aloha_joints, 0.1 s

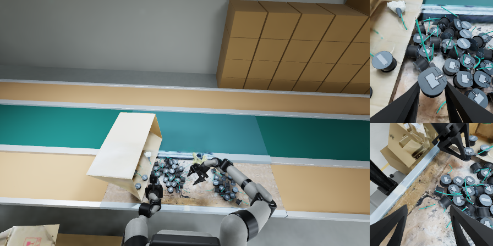R joints -43 40 -55 -83 17 -17 -80, 399 -36 146, -43 65 -63, 83 55 0, 61. L joints 39 26 -1 -149 20 47 17, 386 181 76, 82 0 -58, 1 -100 3, 35. Camera -71 9 1165, 68 1 -74, 4 -100 2
[0.689, 0.448, -0.018, -2.606, 0.353, 0.824, 0.290, 0.39, -0.757, 0.690, -0.955, -1.446, 0.302, -0.291, -1.401, 0.68]

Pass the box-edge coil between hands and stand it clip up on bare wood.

[0.621, 0.682, -0.010, -2.608, 0.522, 0.757, 0.294, 0.00, -0.757, 0.690, -0.955, -1.446, 0.302, -0.291, -1.401, 0.67]
